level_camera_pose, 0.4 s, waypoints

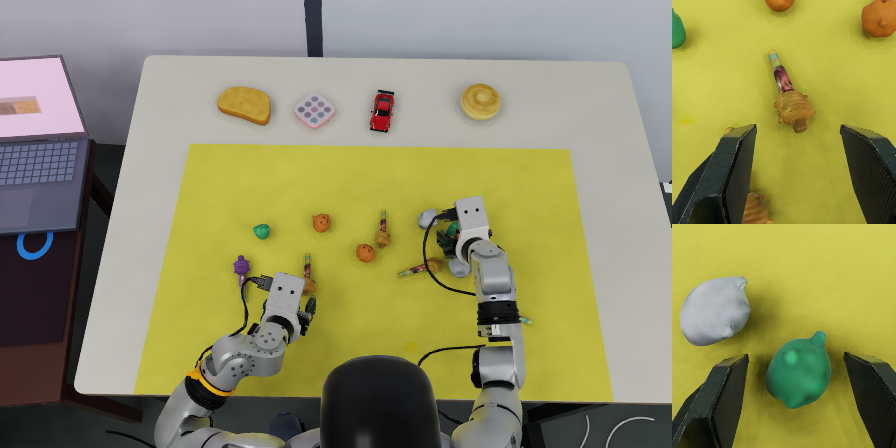R 231 956 439, -14 71 69, 98 0 19, 55. L -64 908 292, 24 64 73, 95 -1 -30, 45. Camera 972, 0 90 43, 100 0 0
R558739360486571569598500519055 L484727323524564573595499470045

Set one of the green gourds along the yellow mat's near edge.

R558739360486571569598500519054 L485727326525567570594500466046
